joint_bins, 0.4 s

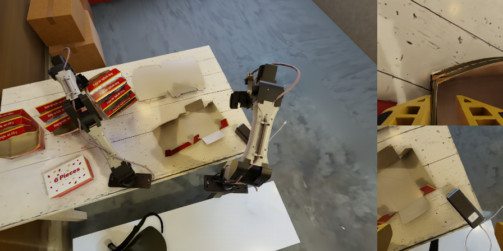R joints -13 77 97 -85 -5 -11, 270 -277 305, 45 -1 -89, -1 -100 0, 94. L joints 36 139 134 -63 8 -13, 465 536 112, 38 11 -92, 69 -69 20, 20. Camera -195 -41 989, 46 0 -89, 3 -100 2

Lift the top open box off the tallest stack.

128 128 128 128 128 128 255 128 128 127 130 130 128 54
